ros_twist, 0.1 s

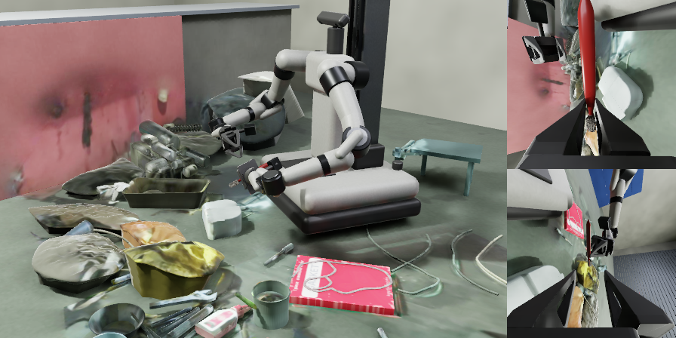R 343 -36 281, -7 96 -27, 28 28 92, 46. L 367 107 228, 0 -92 -39, -34 37 -87, 14. Camera 911 1700 876, -32 -88 -34, -94 34 0

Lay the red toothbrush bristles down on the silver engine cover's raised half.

right_twist: {linear: {x: -0.007, y: 0.083, z: -0.010}, angular: {x: 0.69, y: 0.15, z: -0.07}}
right_gripper: {position: 0.045}
left_twist: {linear: {x: 0.030, y: -0.131, z: 0.090}, angular: {x: -0.92, y: -0.01, z: 0.00}}
left_gripper: {position: 0.000}
